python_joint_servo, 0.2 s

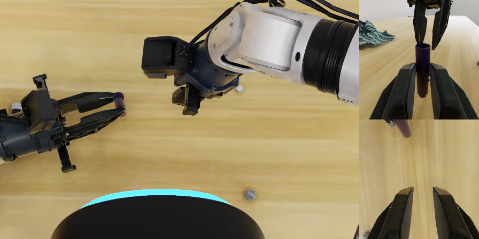R joints -81 -39 92 2 66 44 28, 274 -6 72, 1 38 -93, 100 -7 -2, 19. L joints -9 35 -35 34 -43 -35 -63, 257 69 70, 33 -95 1, -95 -33 1, 13. Camera 0 1 842, 30 -1 -95, 1 -100 1
right.servo_j([-1.418, -0.688, 1.610, 0.031, 1.160, 0.766, 0.480])
right.gripper.move(0.019)
left.servo_j([-0.164, 0.605, -0.610, 0.590, -0.749, -0.604, -1.108])
left.gripper.move(0.013)

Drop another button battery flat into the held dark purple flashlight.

right.servo_j([-1.366, -0.722, 1.659, 0.085, 1.063, 0.658, 0.539])
right.gripper.move(0.020)
left.gripper.move(0.000)
